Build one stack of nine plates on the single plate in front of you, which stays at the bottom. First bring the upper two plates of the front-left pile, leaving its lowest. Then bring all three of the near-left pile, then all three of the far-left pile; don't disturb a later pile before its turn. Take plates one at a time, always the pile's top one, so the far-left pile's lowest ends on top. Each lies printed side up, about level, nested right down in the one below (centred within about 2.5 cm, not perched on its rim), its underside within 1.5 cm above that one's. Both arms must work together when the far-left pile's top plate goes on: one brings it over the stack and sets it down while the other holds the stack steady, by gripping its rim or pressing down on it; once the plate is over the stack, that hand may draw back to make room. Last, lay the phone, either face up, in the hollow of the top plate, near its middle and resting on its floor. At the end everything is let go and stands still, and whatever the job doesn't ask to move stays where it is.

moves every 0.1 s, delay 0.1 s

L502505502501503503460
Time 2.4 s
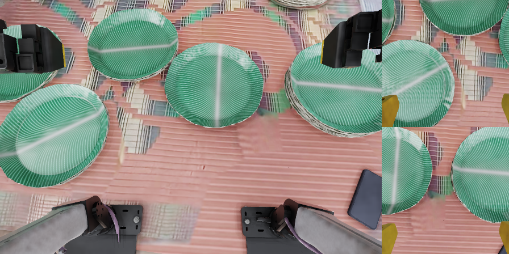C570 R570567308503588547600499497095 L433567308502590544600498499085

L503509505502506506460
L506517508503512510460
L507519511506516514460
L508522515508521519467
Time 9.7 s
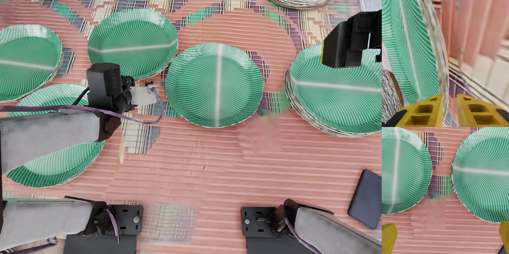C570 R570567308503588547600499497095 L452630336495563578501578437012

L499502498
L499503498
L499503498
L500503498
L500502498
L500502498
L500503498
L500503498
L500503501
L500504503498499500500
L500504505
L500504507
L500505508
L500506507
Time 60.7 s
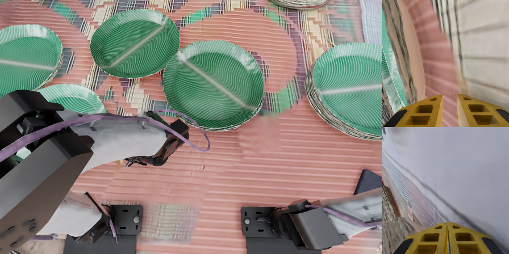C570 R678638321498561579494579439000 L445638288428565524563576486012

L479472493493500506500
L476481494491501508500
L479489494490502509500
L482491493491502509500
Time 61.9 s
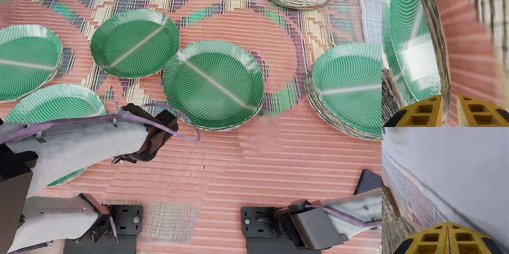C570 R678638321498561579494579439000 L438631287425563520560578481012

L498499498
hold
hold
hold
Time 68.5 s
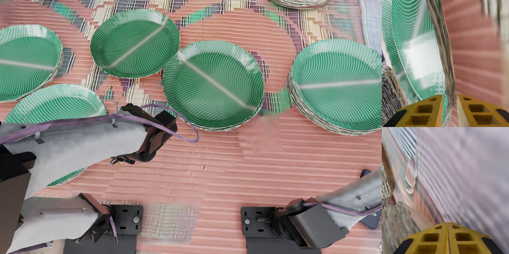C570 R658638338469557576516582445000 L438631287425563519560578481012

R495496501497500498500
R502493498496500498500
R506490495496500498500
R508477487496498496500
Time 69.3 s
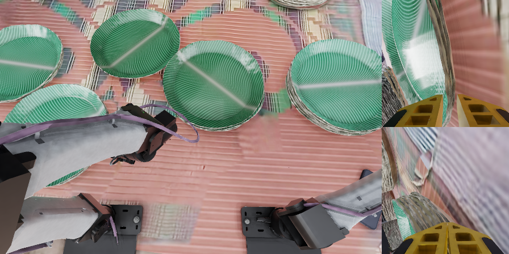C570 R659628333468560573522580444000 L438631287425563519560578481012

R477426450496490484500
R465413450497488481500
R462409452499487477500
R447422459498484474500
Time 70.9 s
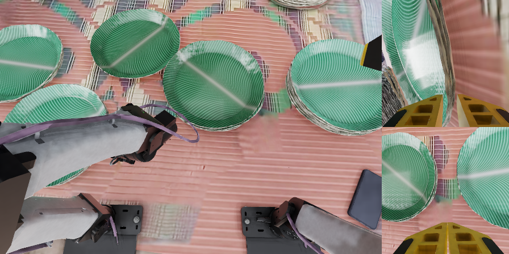C570 R572572309489588547599513498000 L438631287425563519560578481012

R488481493500502484500
R500481493502505488500
R507483494504506491500
R510485495504507493500
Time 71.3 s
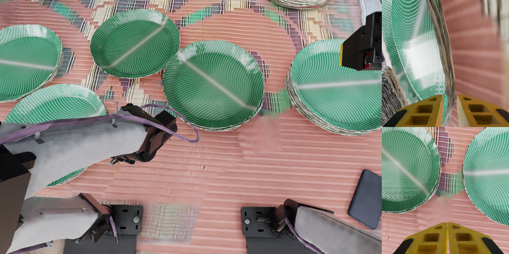C570 R567570309496590543600504502000 L438631287425563519560578481012

R509486496504506495500
R508486496505505495500
R507486497505504496500
R505487498505504496500
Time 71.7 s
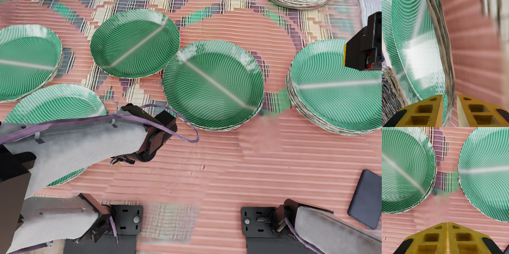C570 R568569308500590544600501499000 L438631287425563519560578481012

R504490499504503498500
R502495500502501499500
hold
R501501502
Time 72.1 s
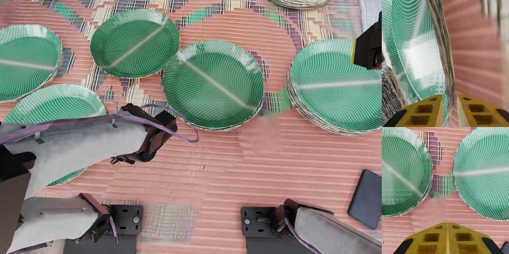C570 R569567307503588547600499496000 L438631287425563519560578481012

R501501502
R500501502
R500501502
R500501502
R500501502
R500501502
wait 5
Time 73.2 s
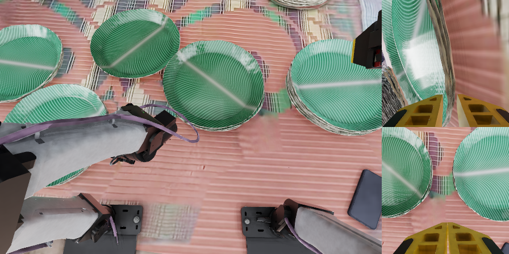C570 R569567308502588547600499497000 L437631287424563519560578482012

hold
L498500501
L496501501
L494501502
L494501503
L496501504
L497500505
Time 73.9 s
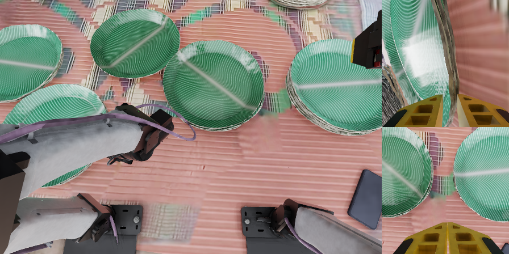C570 R569567308502588547600499497000 L436631286425563517561577482012

L498500505
L499499504500503501500
L500499504501503502500
L500499504501502502500
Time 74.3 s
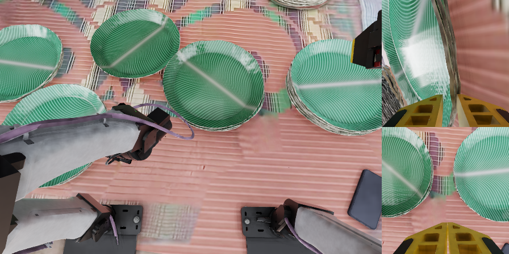C570 R569567308502588547600499497000 L435631286425564517561577482012

L500499504
L500499503
L500499502
hold
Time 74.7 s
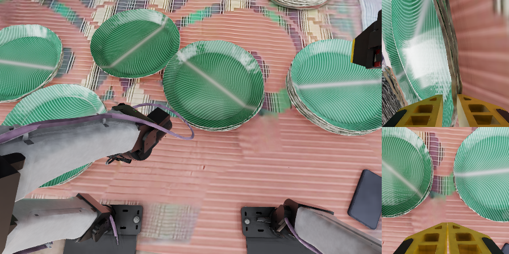C570 R569567308502588547600499497000 L435631287424563519560578482012

hold
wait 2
L499501500
L498501500
L497501501
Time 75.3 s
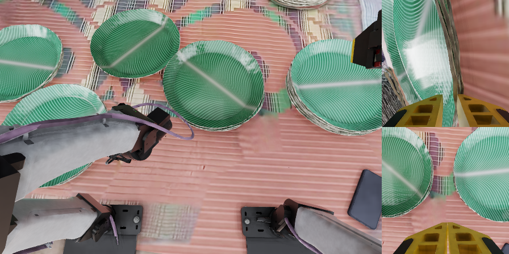C570 R569567308502588547600499497000 L435631288424562520560578482012

L497501500
L497501500
L498501500
L498501499
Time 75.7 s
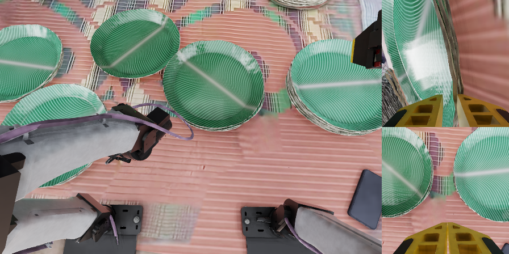C570 R569567308502588547600499497000 L435631288424562520559578481012

L498501499
L498501499
L498501499
hold
hold
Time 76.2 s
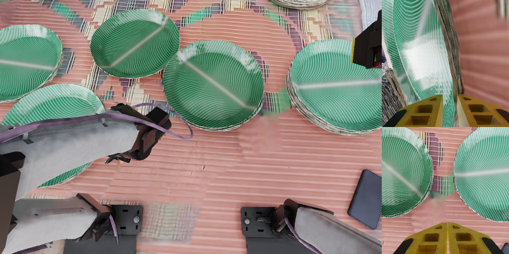C570 R569567308502588547600499497000 L434631288424562520559579482012

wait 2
L500500499499500499495
L500500499499500499495
L501500499500500499495
L502500500
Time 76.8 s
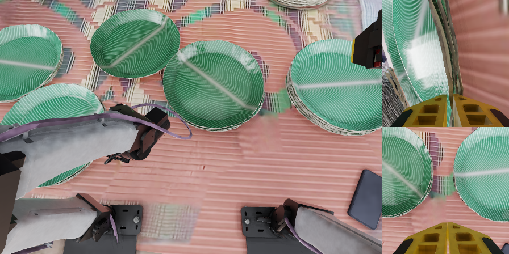C570 R569567308502588547600499497000 L434631287424562519559579481002

L502499501
L502499501
L502499501
hold
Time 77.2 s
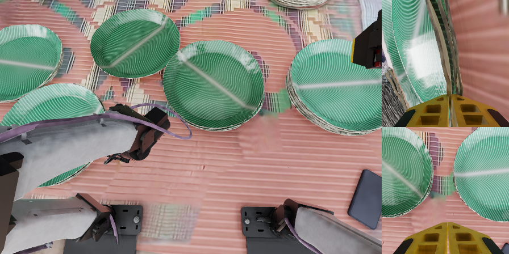C570 R569567308502588547600499497000 L434631288424562519559578481002

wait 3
L501495500
L501490500
L500490500
L500492501
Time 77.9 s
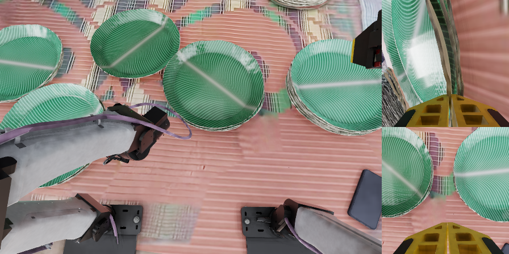C570 R569567308502588547600499497000 L434630287425563520561577482002

L499495501
L499497501
L500497501
L500497501
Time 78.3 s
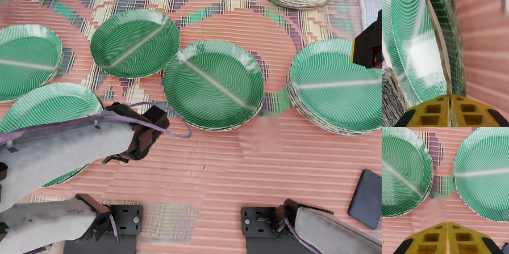C570 R569567308502588547600499497000 L434630287425563519561577482002

L500497501
L499498501
hold
hold
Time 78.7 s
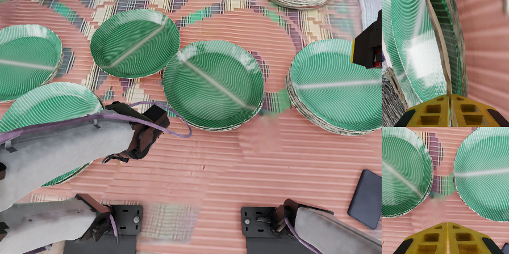C570 R569567308502588547600499497000 L434629287425563519560578482002

hold
L503490497
L506481493
L507465490
L506453487
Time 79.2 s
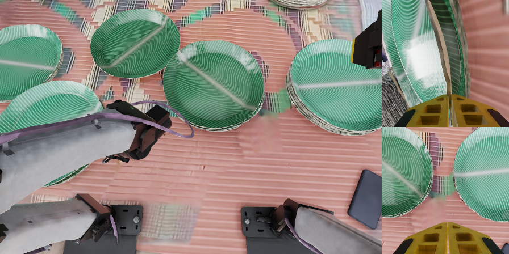C570 R569567308502588547600499497000 L436624287425562521560578481002

L512450489499505500500
L519452490497512501500
L528470494495521503500
L532486499495525503500
